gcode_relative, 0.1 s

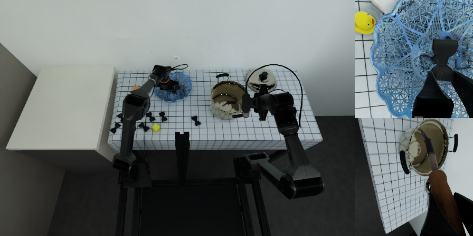R 221 -294 316, 53 -4 -84, 84 -1 54, 30. L 490 96 74, 26 -15 -95, -7 -99 14, 32. Camera -197 43 1008, 46 1 -89, -3 -100 -2

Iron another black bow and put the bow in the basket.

T1 G91 G1 X-1.0 Y-2.2 Z-1.2 A0.0 B-0.1 C-0.3 S0.0
T2 G91 G1 X2.1 Y-0.7 Z-4.3 A0.3 B-0.1 C0.5 S0.0
